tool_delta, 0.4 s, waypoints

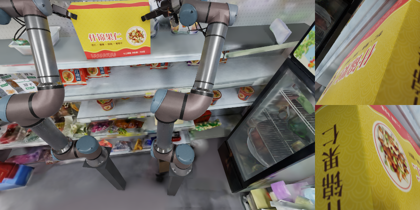R -63 320 883, -83 42 36, -44 -11 -89, 88. L -422 311 842, 77 54 34, -56 31 76, 88. Camera 851, 0 77 64, 100 0 0

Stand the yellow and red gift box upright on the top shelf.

R498502501500499499499 L500501503501500500499
